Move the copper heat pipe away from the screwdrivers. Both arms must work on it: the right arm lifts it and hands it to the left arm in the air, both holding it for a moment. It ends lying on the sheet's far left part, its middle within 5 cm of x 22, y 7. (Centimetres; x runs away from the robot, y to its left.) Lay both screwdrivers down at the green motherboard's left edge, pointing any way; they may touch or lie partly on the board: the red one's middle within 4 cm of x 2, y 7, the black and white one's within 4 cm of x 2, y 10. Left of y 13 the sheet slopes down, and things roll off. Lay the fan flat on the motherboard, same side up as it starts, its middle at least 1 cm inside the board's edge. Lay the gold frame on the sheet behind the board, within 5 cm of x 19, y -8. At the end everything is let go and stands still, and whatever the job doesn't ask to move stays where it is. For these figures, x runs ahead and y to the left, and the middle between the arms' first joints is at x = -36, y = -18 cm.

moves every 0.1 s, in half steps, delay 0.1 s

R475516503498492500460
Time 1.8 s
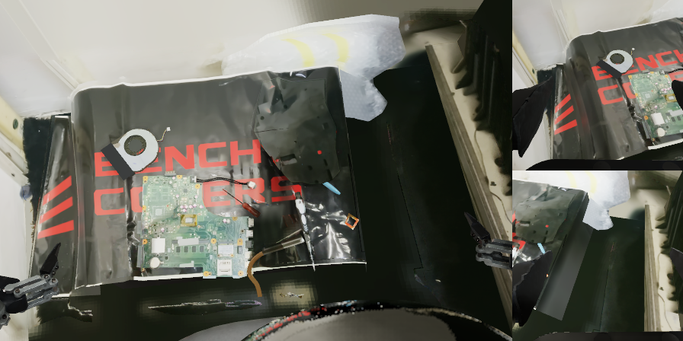C572 R588703305473559576594499534092e585668160 L421701291513556582599502484092e429648140

R451532506498484498460
R436538508498484500460e552480503
R434538507498486500463e556478503
R434544499496484499475
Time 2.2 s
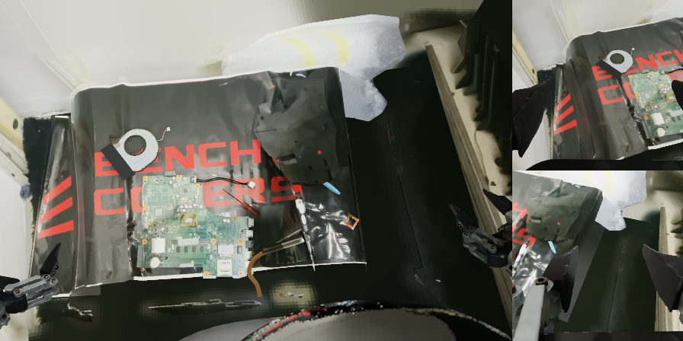C572 R579708306468559574591498542048e590667161 L421701291513556582599502484092e429648140

R456530500498490500486
R457526504498492500495
R445532507498490500500e540498519
R434538507498488500500e545500524
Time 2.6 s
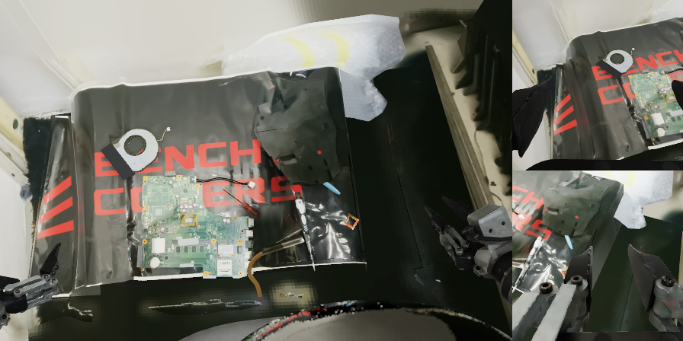C572 R569715307463561570587498548029e595667163 L421701291513556582599502484092e429648140

R455530502498490500500
R455526504500490500500
R447534507500490498500
R435538505498488500500
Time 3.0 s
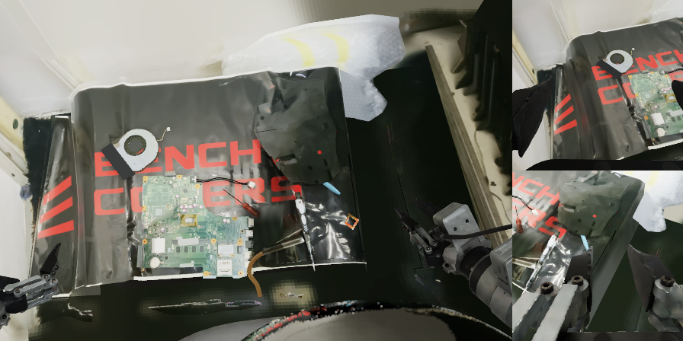C572 R558722307458562567584498555029e601668167 L421701291513556582599502484092e429648140

R455526504498492502500e515514524
R459526505498492500500
R449536505498488498500
R436540508498486500500
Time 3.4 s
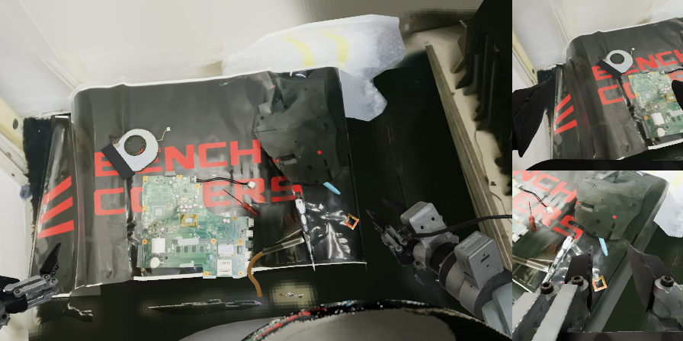C572 R548728308454563563580498560029e603672173 L421701291513556582599502484092e429648140

R457528506498492500500
R457528504498492500500
R447534505498490498500
R439540506498488500500
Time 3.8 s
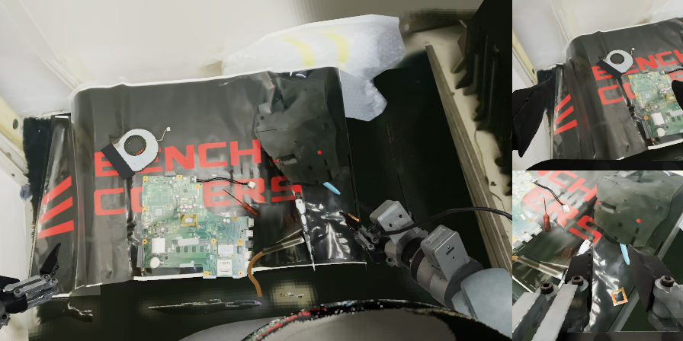C572 R538734309450564559575498566029e603677179 L421701291513556582599502484092e429648140

R457526504500492500500
R457528504498492500500
R445534507498490500500
R436540508498488500500
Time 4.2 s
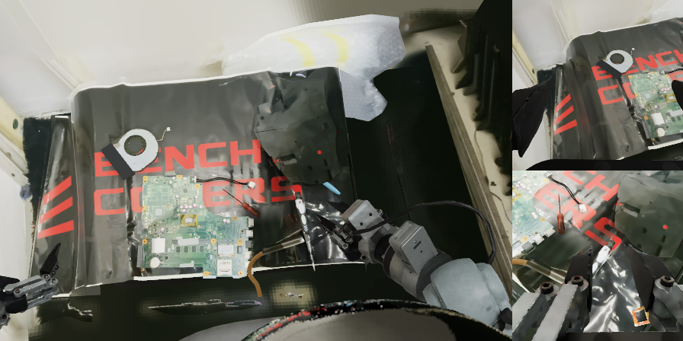C572 R528740310447565555571499571029e602681185 L421701291513556582599502484092e429648140

R457528504498492500500
R457526504498492500500
R445534505498488500500
R437538504498488500500
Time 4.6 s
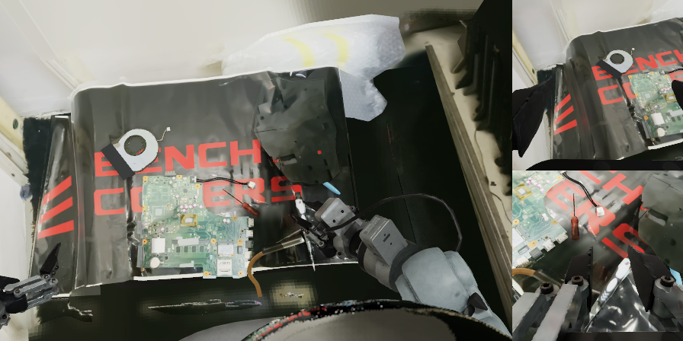C572 R518747311443566550566499575029e599686192 L421701291513556582599502484092e429648140

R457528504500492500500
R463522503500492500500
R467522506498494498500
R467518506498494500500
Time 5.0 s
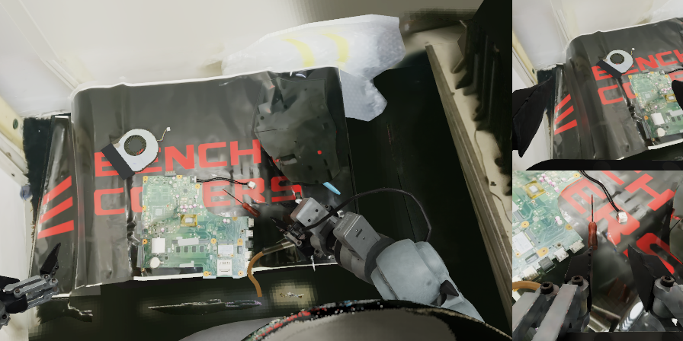C572 R509752312441566546561499579029e597690198 L421701291513556582599502484092e429648140

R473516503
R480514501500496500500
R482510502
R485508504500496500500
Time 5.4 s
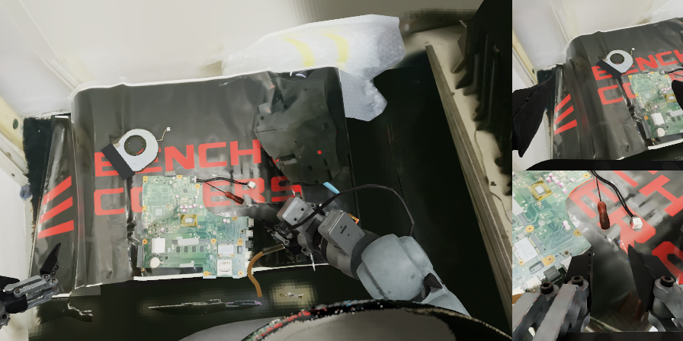C572 R504755312440567544558500581029e594692201 L421701291513556582599502484092e429648140

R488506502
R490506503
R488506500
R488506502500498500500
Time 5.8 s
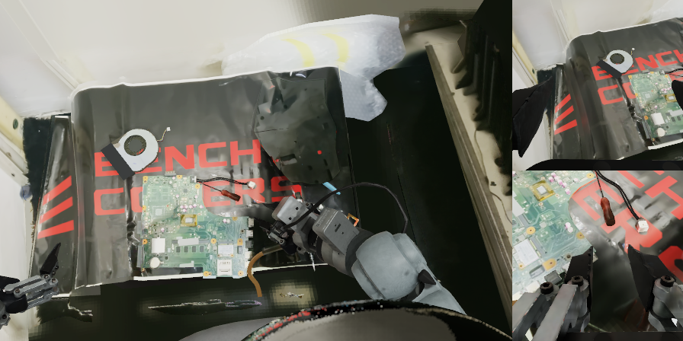C572 R502757313439567543557500582029e594693203 L421701291513556582599502484092e429648140

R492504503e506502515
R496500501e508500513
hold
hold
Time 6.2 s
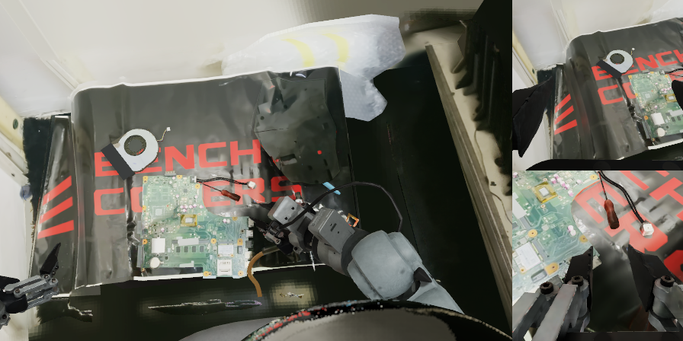C572 R501757313438566542557500582029e594693205 L421701291513556582599502484092e429648140

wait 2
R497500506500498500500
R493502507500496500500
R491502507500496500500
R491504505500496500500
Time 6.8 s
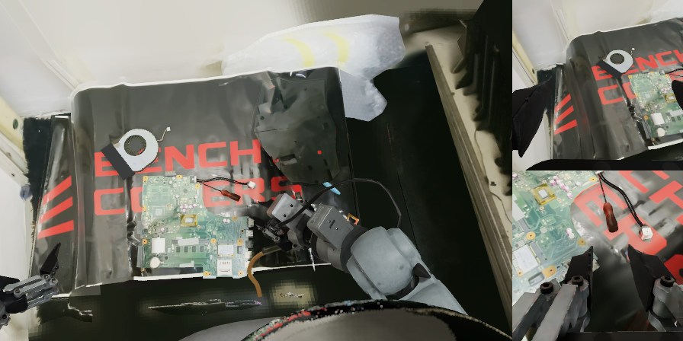C572 R500757314438566542556500583029e594693206 L421701291513556582599502484092e429648140

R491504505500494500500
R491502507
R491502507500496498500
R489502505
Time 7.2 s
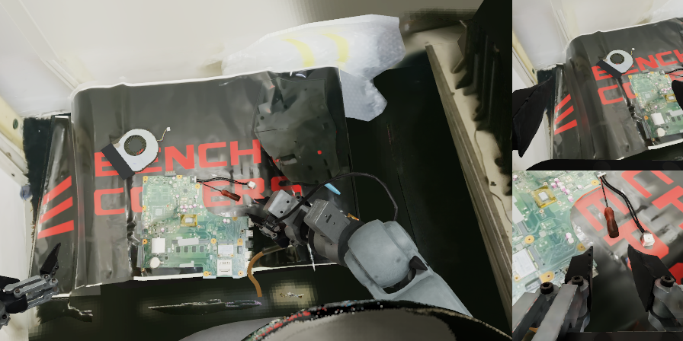C572 R498758315437567540553500585029e594694209 L421701291513556582599502484092e429648140

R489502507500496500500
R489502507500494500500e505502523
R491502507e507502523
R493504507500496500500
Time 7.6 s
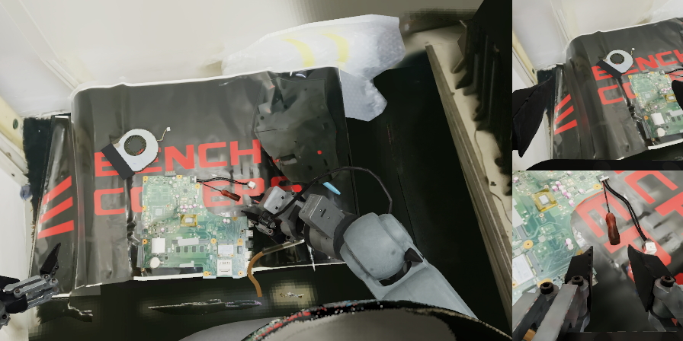C572 R496758317436567538550499586029e594695213 L421701291513556582599502484092e429648140

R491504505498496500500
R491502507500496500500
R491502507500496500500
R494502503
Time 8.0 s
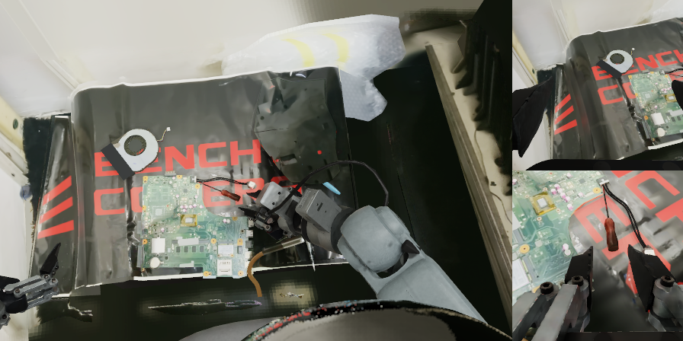C572 R495758318435567536548499588029e594695216 L421701291513556582599502484092e429648140

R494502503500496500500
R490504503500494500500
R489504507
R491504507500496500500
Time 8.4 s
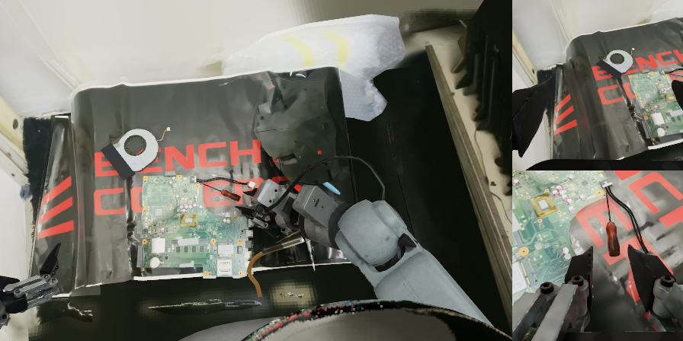C572 R493759319434567534546499589029e594695219 L421701291513556582599502484092e429648140

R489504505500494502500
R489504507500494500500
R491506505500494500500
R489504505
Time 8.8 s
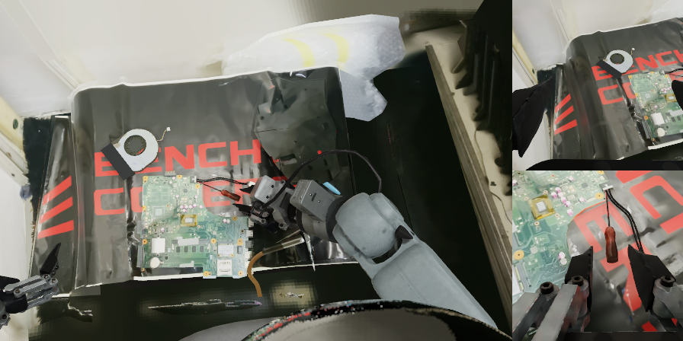C572 R492760320433567532543499590029e594696222 L421701291513556582599502484092e429648140

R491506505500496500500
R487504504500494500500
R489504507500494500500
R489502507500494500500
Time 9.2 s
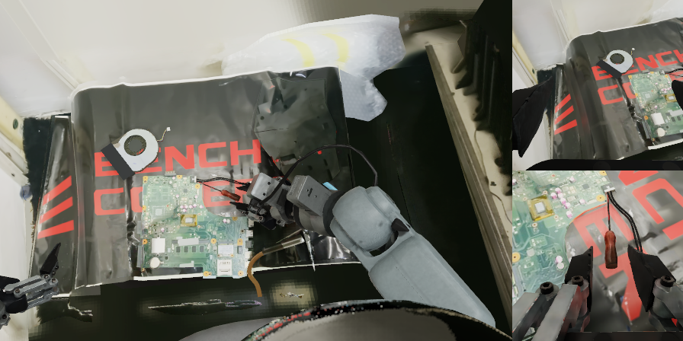C572 R490761321432567530540499592029e593696225 L421701291513556582599502484092e429648140

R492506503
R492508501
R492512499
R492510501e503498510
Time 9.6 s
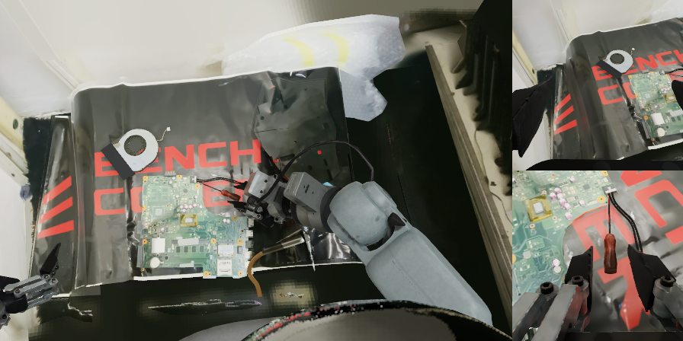C572 R489762322432567528538499593029e592696228 L421701291513556582599502484092e429648140

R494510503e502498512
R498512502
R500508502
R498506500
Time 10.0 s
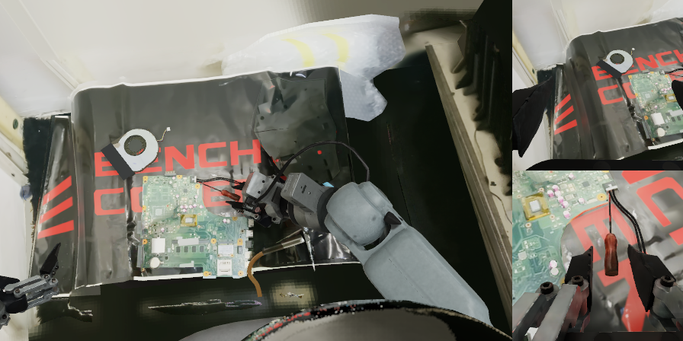C572 R488764322432567528538499593029e592696229 L421701291513556582599502484092e429648140

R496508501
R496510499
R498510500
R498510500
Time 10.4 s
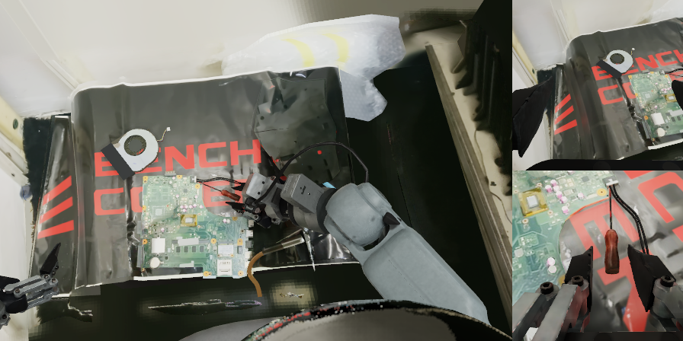C572 R488766322432567528538499593029e592696229 L421701291513556582599502484092e429648140

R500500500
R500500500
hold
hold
